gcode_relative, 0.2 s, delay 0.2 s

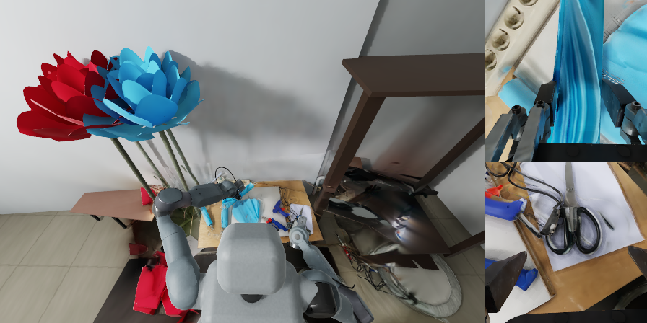R 425 -296 64, 52 -22 -82, -39 -92 0, 101. L 639 92 93, 44 -14 -89, -71 -66 -25, 43. Camera -125 0 1259, 68 4 -73, 3 -100 -3

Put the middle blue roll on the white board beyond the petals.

T2 G91 G1 X14.8 Y-20.9 Z-2.0 A1.0 B-0.5 C-7.1 S0.0
